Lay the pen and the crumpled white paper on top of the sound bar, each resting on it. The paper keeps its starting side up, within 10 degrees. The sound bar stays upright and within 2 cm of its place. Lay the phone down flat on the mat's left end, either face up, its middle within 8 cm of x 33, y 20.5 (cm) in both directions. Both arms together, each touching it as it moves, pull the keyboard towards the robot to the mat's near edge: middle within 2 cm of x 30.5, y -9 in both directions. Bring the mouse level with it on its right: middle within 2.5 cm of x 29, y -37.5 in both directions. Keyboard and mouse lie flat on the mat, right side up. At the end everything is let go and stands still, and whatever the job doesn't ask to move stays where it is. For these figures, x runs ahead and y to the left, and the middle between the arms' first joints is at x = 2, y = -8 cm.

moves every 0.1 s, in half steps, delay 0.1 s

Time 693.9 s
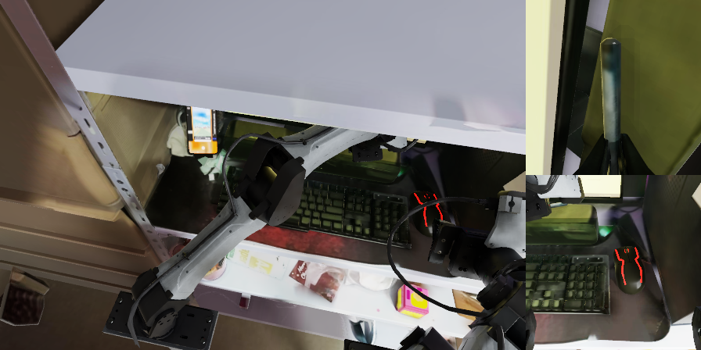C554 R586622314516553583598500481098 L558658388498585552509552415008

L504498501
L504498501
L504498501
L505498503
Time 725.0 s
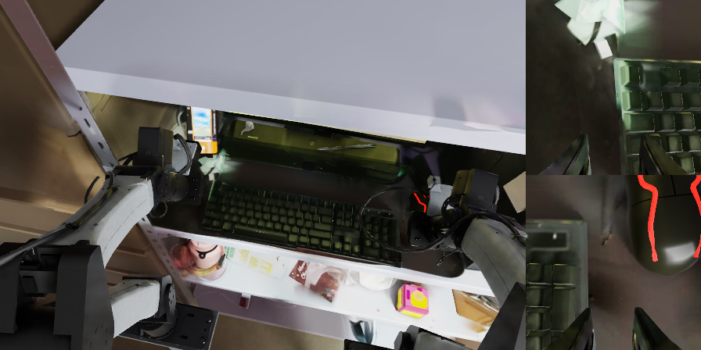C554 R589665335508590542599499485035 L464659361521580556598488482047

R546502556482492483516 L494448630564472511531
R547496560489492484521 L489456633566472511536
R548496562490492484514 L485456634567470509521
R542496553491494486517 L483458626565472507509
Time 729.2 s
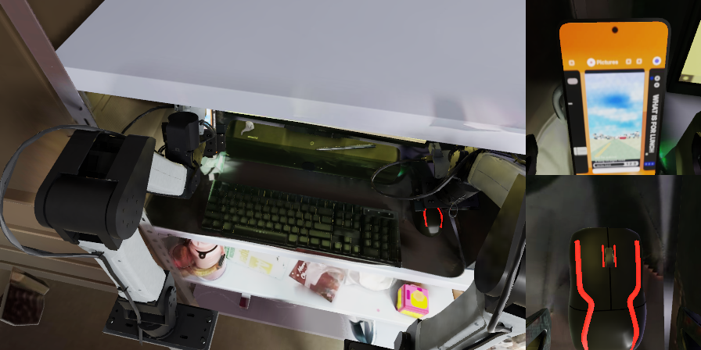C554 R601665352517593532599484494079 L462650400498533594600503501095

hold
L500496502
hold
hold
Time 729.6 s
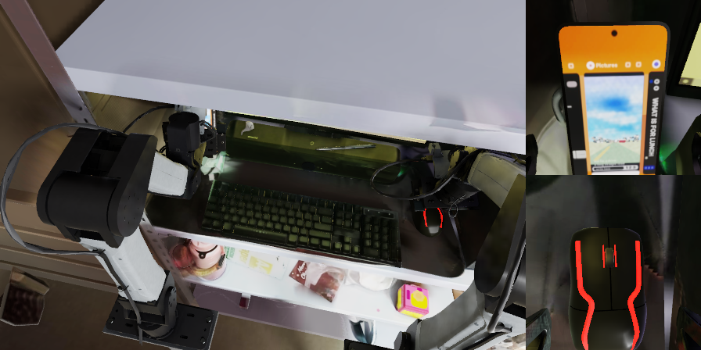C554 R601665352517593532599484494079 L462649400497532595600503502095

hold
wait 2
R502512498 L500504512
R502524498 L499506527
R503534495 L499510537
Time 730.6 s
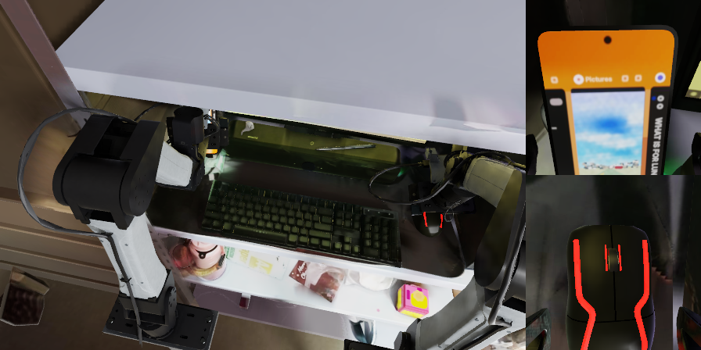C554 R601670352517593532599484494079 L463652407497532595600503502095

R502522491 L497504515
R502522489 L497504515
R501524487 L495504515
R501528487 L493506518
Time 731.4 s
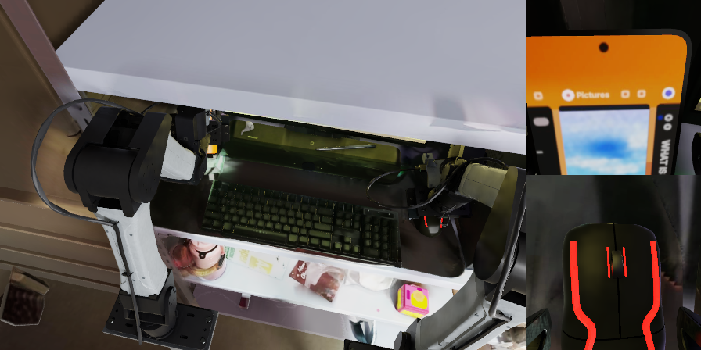C554 R601673353517593533598484494079 L463653411497532595600503502095

R501512487 L496502501
R501512485 L496502501
R501512485 L496502501
R501512485 L496502501
R501512485 L496502501
R501512485
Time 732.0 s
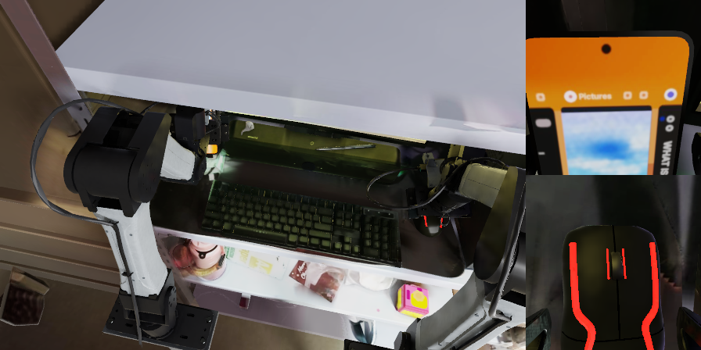C554 R601674352517593533598484494079 L463653411497532595600503502095

R501510487
R501504494
hold
hold
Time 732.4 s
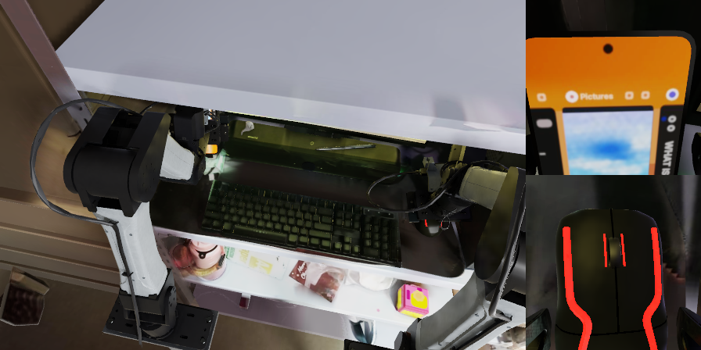C554 R602675351517593531598484493079 L463653411498532595600503502095

hold
R498500500500500500493 L498502500500500502493
R498500500500500500493 L498500500500500502493
R498500500500500500486 L500500500500500502486
R498500500500500500486 L500498500500500502486
R498500500500500500486 L500498500500500502486
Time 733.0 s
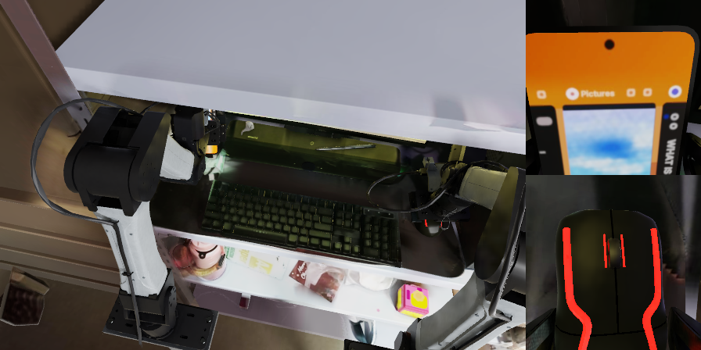C554 R602675351517593532598484493066 L463653411497532595600503502079

R500500500500500500486 L502498500500500502486
R500500500500500500493 L502498500500500502493
R500500500500500500493 L500498500500500502493
R500492498500500500493 L503484504500500502493
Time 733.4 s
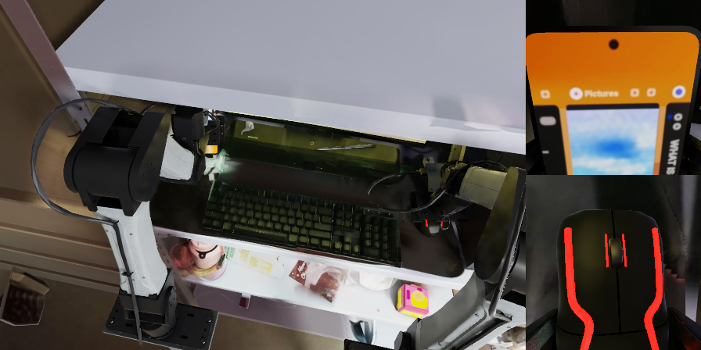C554 R602675351517593532598484493065 L463653411497532595600503502079

R499486496 L504472507
R497478486 L503450504
R495468475 L504428497
R490470459500502500490 L505422473500502500490
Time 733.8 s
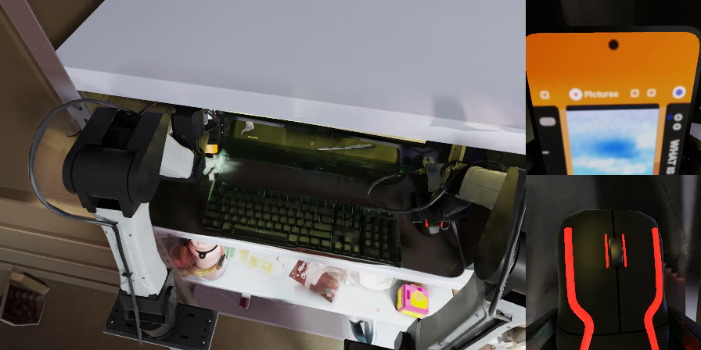C554 R601675350517594530599484493065 L463652411497535594600503502079

R490470451 L504420448500502500490
R489478449 L498448431489504498490
R489482449504504499490 L490488420475506497490
R488482451 L485528417458508496490
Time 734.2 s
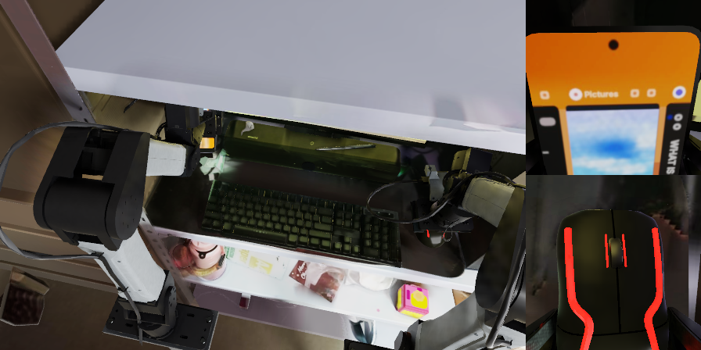C554 R599673341517594530598485492065 L462642404499537593600503500079

R488482453 L480550414448508496490
R489480455504504499490 L482558414444510497490
R489482457 L486556415444510497490
R490490463 L492546424447512499490
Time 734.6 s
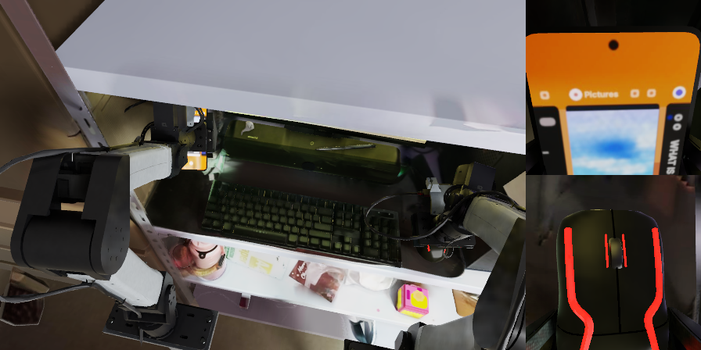C554 R597672333518594530598484491065 L457652392501562578600501498079

R493498467 L494536432449512500490
R496506480 L493530438451512502490
R498508492 L494534440452512504490
R501504504507500496490 L491544438450512504490
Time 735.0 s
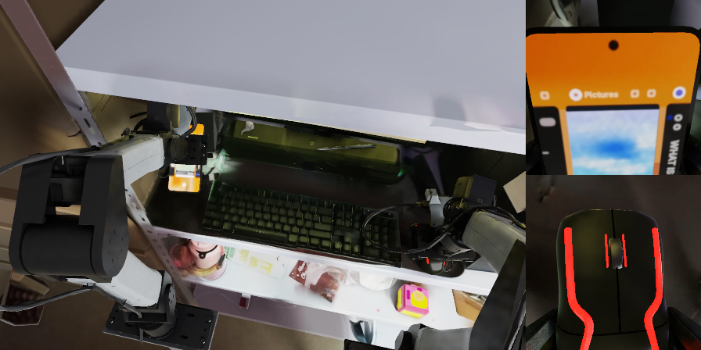C554 R595674327517595528598485490065 L455658383504580561600500493079

R504498511507500496490 L493552436448510505490
R504498507506500499490 L494552440450510504490
R503496504 L495546446454510503490
R501496504 L495542454458510505490
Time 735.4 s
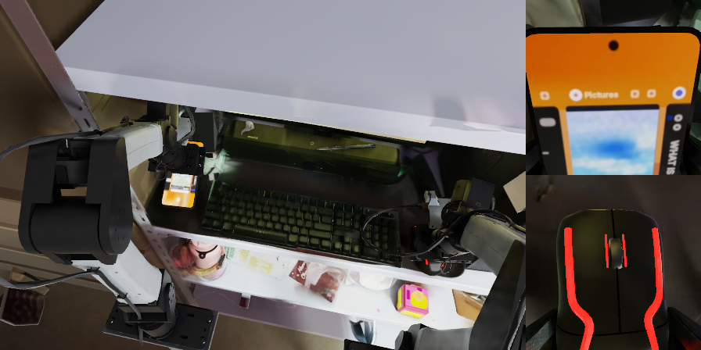C554 R596675328518594530598484490065 L454667376504592539599500489079

R501496504 L495540458460508504490
R501496504 L496536462464508505490
R501496504 L497534466468506505490
R501496504 L496532470473504506490
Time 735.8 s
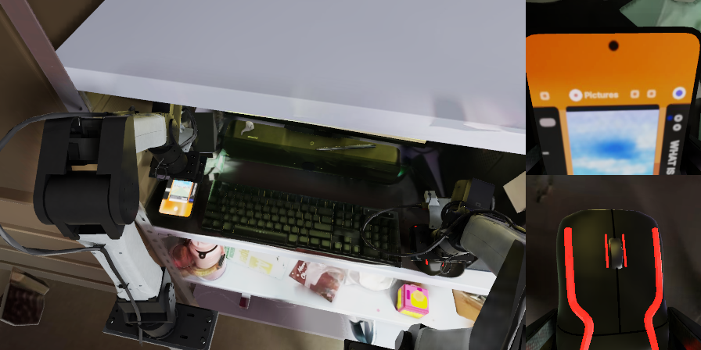C554 R596675328518594530598484490065 L454674373504597523599499486079

R501496504 L497530476477504505490
R501496504 L497522478480502504490
R501496504 L498514482484502503490
R501496504 L498506482489502504490
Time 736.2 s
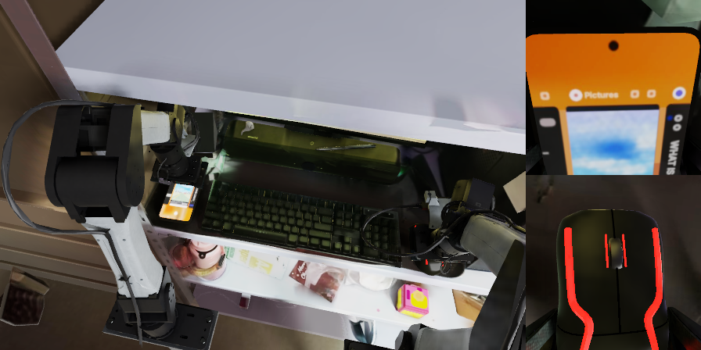C554 R596675328518594530598484490065 L453678372504599516599499486079

R503496504 L498506482491502504490
R502496502 L498504482491502504490
R502496502 L498504482491502504490
R500496502 L498504482491502504490
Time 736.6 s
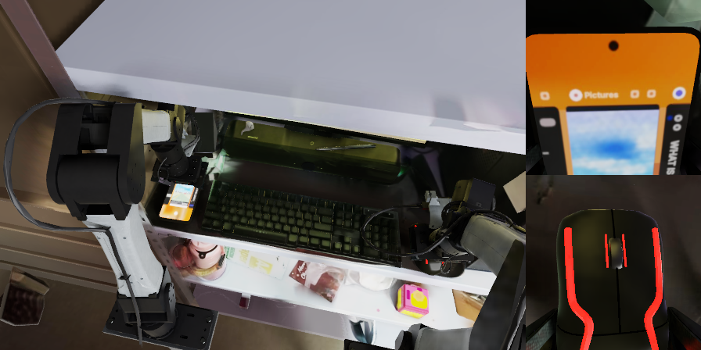C554 R596675328518594530598485489065 L453679372504599515599499486079

R500496502 L498502482493502504490
R500496502 L498502482493502504490
R500496502 L498502482493502504490
R500496502 L498502482493502504490
R500496502 L498502482493502504490
R500496502 L498502482493502504490
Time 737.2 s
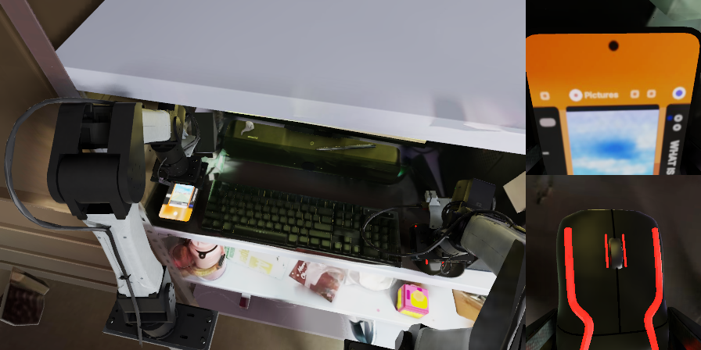C554 R596675328518594530598485489065 L453679372502599513599500485079

R500496502 L499502486
R500496502 L500500490
L501500494
L503500495
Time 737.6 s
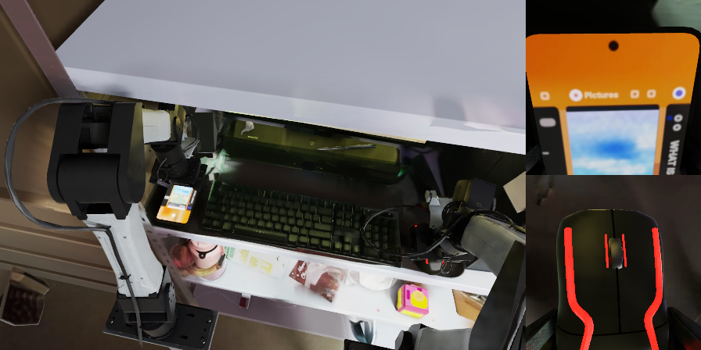C554 R596674328518593531598485489065 L452679370501599512599500485079

L503500495
L503500495
L503500495
L503500495
L503500495
L503500495
L504500497
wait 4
R500500500500500498516 L502500500500498498514
R500500500500500500516 L500500500500498498513
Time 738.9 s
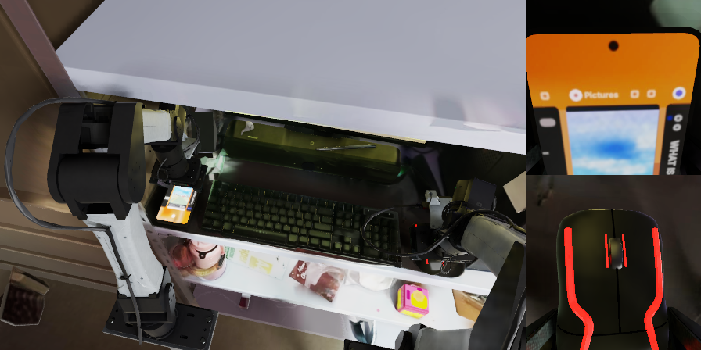C554 R596674328518593531598484489068 L453679370501599511599500485082

R502500500500502500512 L500500500500500500510
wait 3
R500492500 L501484496504500499500
R498484500 L501470494508500498500
R496460499 L511438485518500496500
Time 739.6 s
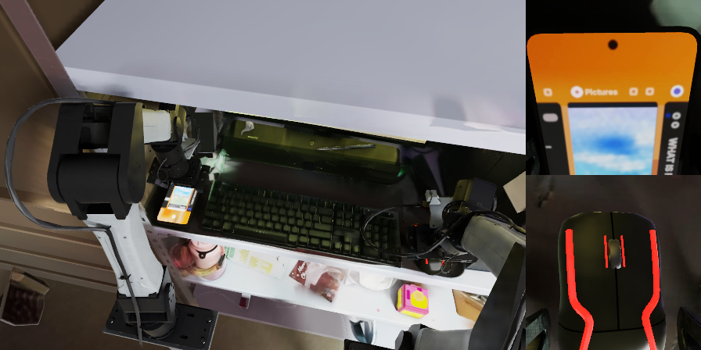C554 R596673328518593531598484489080 L453678370501599512599501485091

R493440497 L522414477525500495500
R480428494500502502500 L550402463535502491500
R467430488501502504500 L573402456541502490500
R441438480508504509500 L577414456544502487500
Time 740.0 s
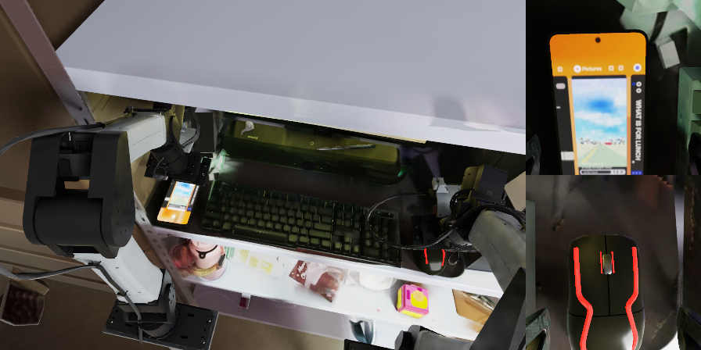C554 R595661331520591537598483489080 L459663366504595529598502482091

R423442475513508514500 L566422464548500484500
R417448474520510516500 L544428477552498483500
R423458473522512518500 L534430487556498484500
R435476475518514517500 L524430497560500483496
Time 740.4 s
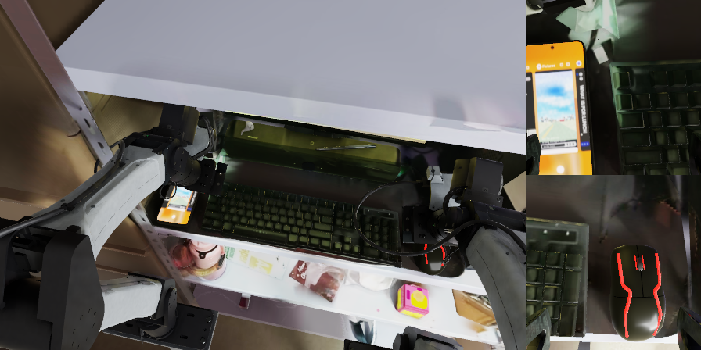C554 R581648329515584553599490487080 L469650357513583554597499477091

R446492475514514518500 L523430501562502483500
R459500478509514514500 L517432505560502483500
R472504481506514511500 L518430507558504486500
R485506487504512507500 L514436509551502487500
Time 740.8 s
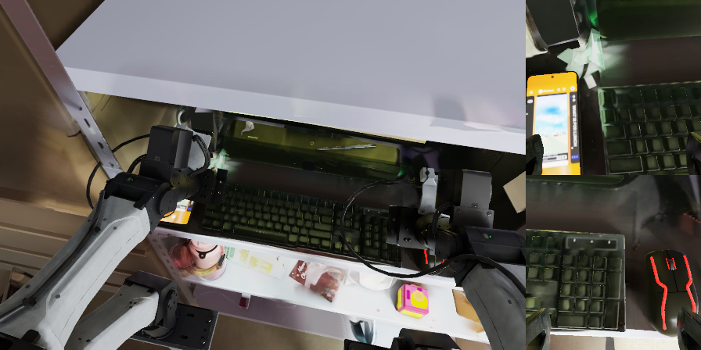C554 R574644327511580560599498485080 L472643355520567571596499474088

R494510489501512504500 L511442512545502489500
R500514490496510503500 L504468511529498494500
R500516492496508501500 L500492510518496498500
R505516493494506499500 L500498510510496500500
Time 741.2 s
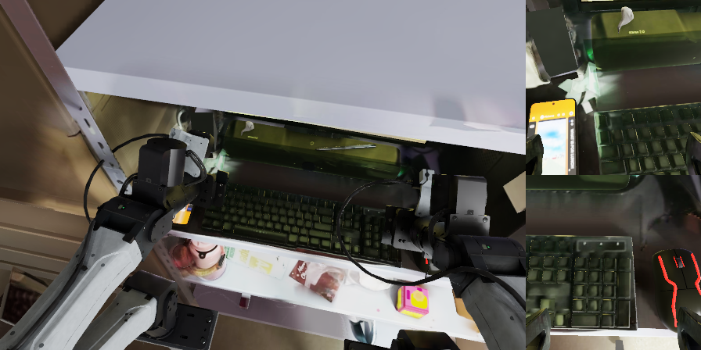C554 R572644327511578561598500482080 L473638354524556580596500472088

R503516493494504499500 L499494513510496498500
R503516493496504499500 L499488515509496496500
R503516493496504499500 L499486515509498496500
R503516495496504499500 L499488513509498496500
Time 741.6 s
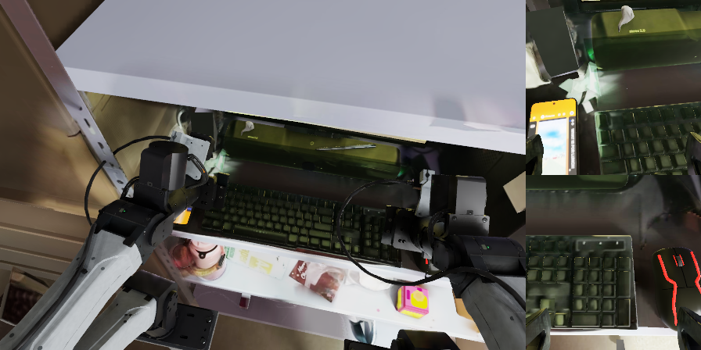C554 R572644327511578561598501482080 L473639354523556579596500472088

R503514495496504499500 L500486512509498496500
R503514495496504499500 L502486512511498496500
R503514495496502499500 L502486512511498496500
R503514495 L500486512511498496500
R503514495 L499486513509498496500
R503514495 L499486513509498496500
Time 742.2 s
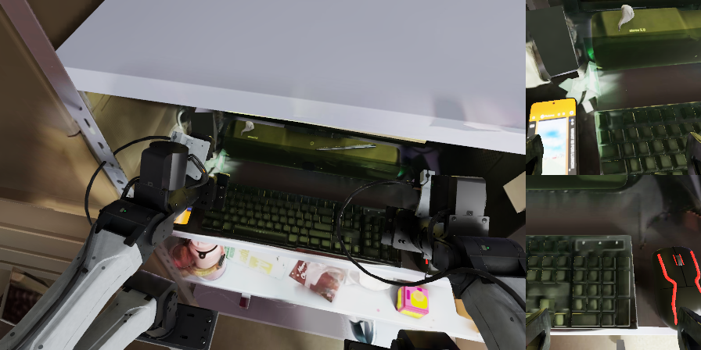C554 R572644326511579561598501481080 L473639354523556579596500472088

R503514495 L502486512509498496500
R503514495 L502484512509498496500
R504508497 L502484512509498496500
R502504500 L499484513511498496500
L499484513511498496500
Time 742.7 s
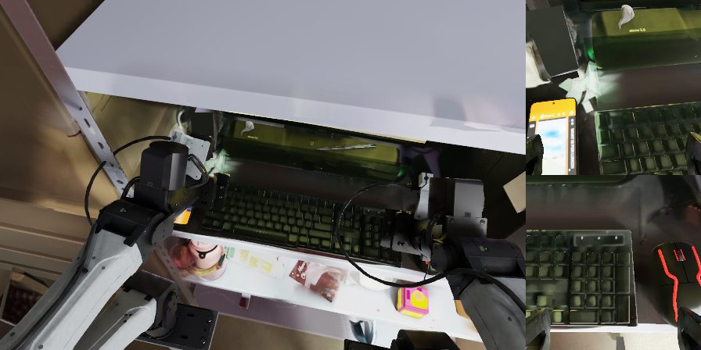C554 R572645326511579560598500481080 L473639354523556579596500472088

L500484512509498496500
L502486512509498496500
L502484512509498496500
L500484512509498496500
L499484513509498496500
L500484512510498498500
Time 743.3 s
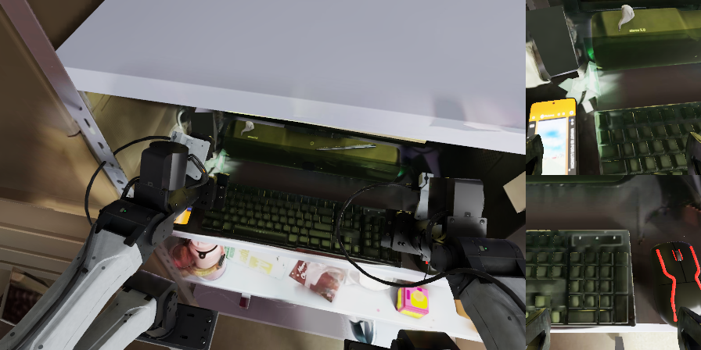C554 R573646326512580559598500481080 L473639354523556579596500472088

L502486512510498498500
L500484512509498496500
L499484513511498496500
L500484512509498496500
L502484512509500496500
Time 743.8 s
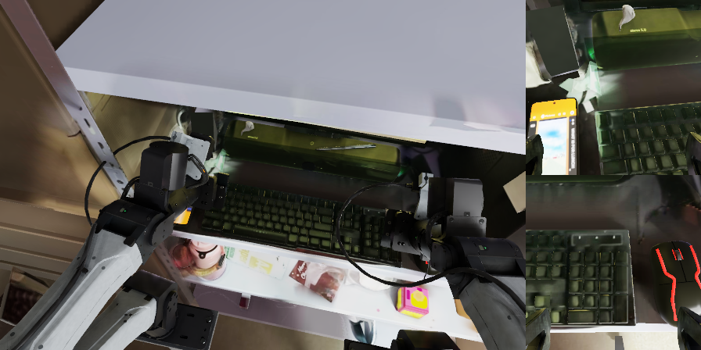C554 R573646326512580559598500481080 L473639354523556579596500473088

L502484512509500496500
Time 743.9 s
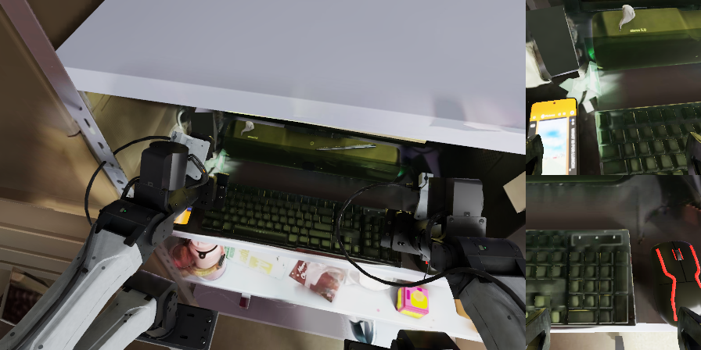C554 R573646326512580559598500481080 L473639354523556579596500473088

done
